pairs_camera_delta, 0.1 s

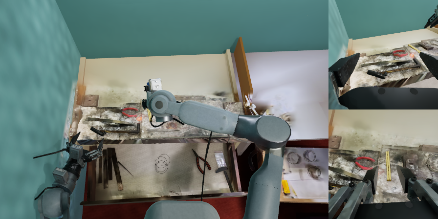R -63 -29 1191, -19 -3 98, 97 -13 18, 36. L -295 104 1099, 26 -72 64, 96 24 -12, 101. Camera 1190, -1 -45 -89

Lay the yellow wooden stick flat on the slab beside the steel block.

done
